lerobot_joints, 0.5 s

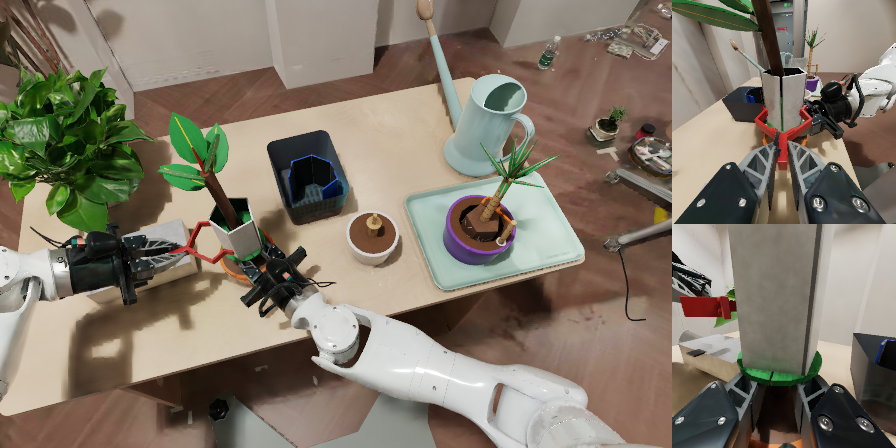R joints -70 -70 28 -83 28 -9 -21, 487 97 91, 83 56 -9, 56 -83 0, 20. L joints 59 -37 -57 -70 -36 -2 -73, 466 209 164, 21 -89 -41, -97 -23 -1, 10. Camera 104 0 817, 48 -10 -87, -20 -98 0
{"right_j1.pos": -70.3, "right_j2.pos": -70.3, "right_j3.pos": 28.2, "right_j4.pos": -83.3, "right_j5.pos": 27.7, "right_j6.pos": -8.9, "right_j7.pos": -21.1, "right_grip.pos": 24, "left_j1.pos": 58.9, "left_j2.pos": -36.7, "left_j3.pos": -57.2, "left_j4.pos": -70.4, "left_j5.pos": -36.3, "left_j6.pos": -1.8, "left_j7.pos": -73.4, "left_grip.pos": 12}

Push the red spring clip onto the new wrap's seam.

{"right_j1.pos": -70.3, "right_j2.pos": -70.3, "right_j3.pos": 28.3, "right_j4.pos": -83.2, "right_j5.pos": 27.6, "right_j6.pos": -9.1, "right_j7.pos": -21.1, "right_grip.pos": 0, "left_j1.pos": 55.8, "left_j2.pos": -39.5, "left_j3.pos": -53.7, "left_j4.pos": -70.0, "left_j5.pos": -35.8, "left_j6.pos": -0.6, "left_j7.pos": -71.7, "left_grip.pos": 0}
